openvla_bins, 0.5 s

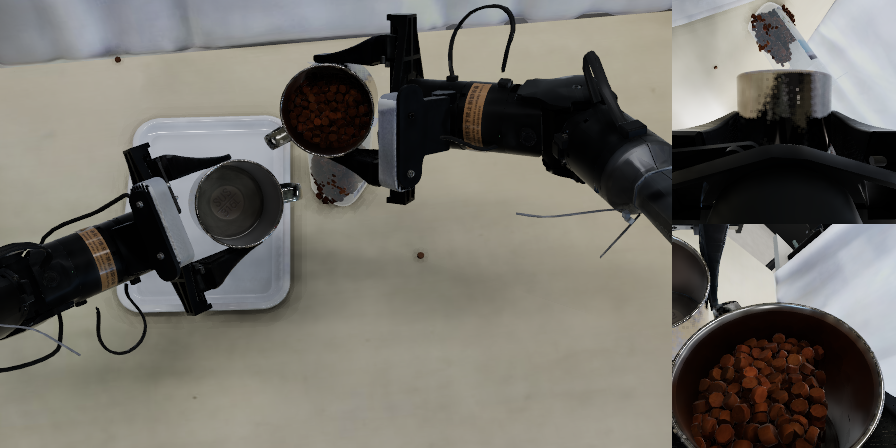R -4 -108 729, -87 -14 48, -2 -95 -30, 79. L -101 -19 773, 76 -36 54, -34 -93 -14, 79. Camera 836, -1 -47 -88

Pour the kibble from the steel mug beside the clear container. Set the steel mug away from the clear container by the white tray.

93 133 136 155 129 103 96 133 145 130 71 156 110 99
